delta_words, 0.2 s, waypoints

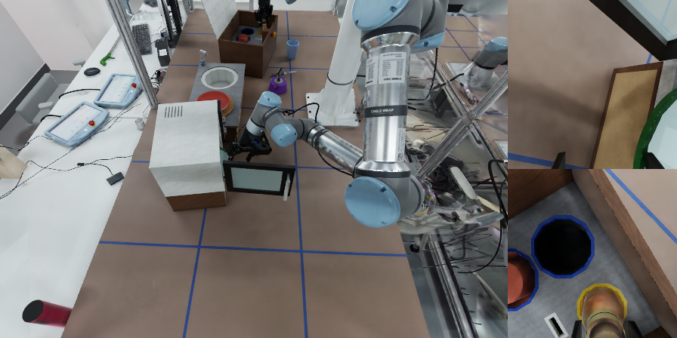R 59 831 1721, 0 100 0, 72 0 69, 52. L -66 875 657, -40 90 -16, -83 -43 -34, 82. Camera 1014, 0 82 58, 100 0 0

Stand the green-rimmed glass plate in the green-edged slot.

R right 0 L right 11 away 1 tipaway 0 open 1
